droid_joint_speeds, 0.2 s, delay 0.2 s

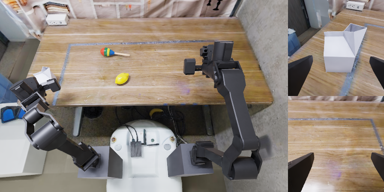R joints 0 70 74 -43 1 -1, 355 -256 285, 77 -2 -63, -1 -100 2, 86. L joints 44 96 49 19 20 10, 370 530 127, 83 33 -45, 37 -93 1, 86. Camera -94 10 848, 46 -1 -89, -3 -100 0

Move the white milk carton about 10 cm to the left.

done
